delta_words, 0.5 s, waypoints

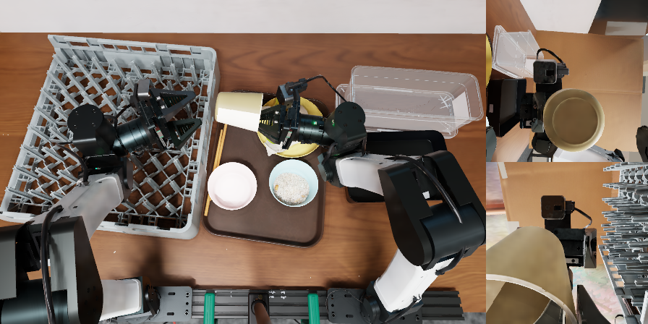R 14 582 299, -99 -5 13, -6 100 -3, 7. L -102 552 306, 90 2 44, -1 -100 6, 91. Camera 792, 0 94 34, 100 0 0

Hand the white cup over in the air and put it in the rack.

R right 0 close 7 L right 3 up 10 away 3 tipaway 2 cw 1 tipleft 1
